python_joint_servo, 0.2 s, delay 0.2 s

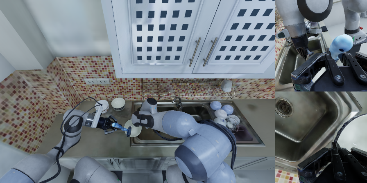R joints 4 -7 28 -148 28 150 -32, 402 15 151, 7 25 -97, -65 75 15, 5. L joints -31 -60 56 -162 -22 107 -66, 273 152 333, -7 -92 -38, -97 14 -17, 25. Camera -103 11 1077, 69 1 -72, 0 -100 -2
right.servo_j([0.068, -0.130, 0.492, -2.580, 0.492, 2.624, -0.553])
right.gripper.move(0.005)
left.servo_j([-0.543, -1.052, 0.976, -2.820, -0.379, 1.869, -1.149])
left.gripper.move(0.025)

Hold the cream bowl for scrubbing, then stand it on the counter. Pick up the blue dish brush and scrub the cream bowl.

right.servo_j([0.078, 0.120, 0.513, -2.284, 0.243, 2.464, -0.430])
right.gripper.move(0.000)
left.servo_j([-0.536, -1.057, 0.975, -2.829, -0.390, 1.844, -1.153])
left.gripper.move(0.000)
